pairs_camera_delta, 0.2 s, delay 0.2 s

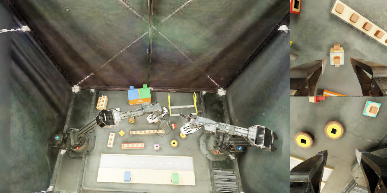R 292 235 1142, -2 43 90, 91 -36 19, 51. L 77 164 1250, -2 44 90, -85 47 -25, 51. Camera 1240, 0 -44 -90

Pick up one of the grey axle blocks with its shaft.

R: position x=+1 y=+3 z=+2 rotation rx=-0.5 ry=+0.4 rz=-0.6 grip=+1 | L: position x=+8 y=+6 z=+8 rotation rx=+0.5 ry=+1.6 rz=-0.2 grip=+1
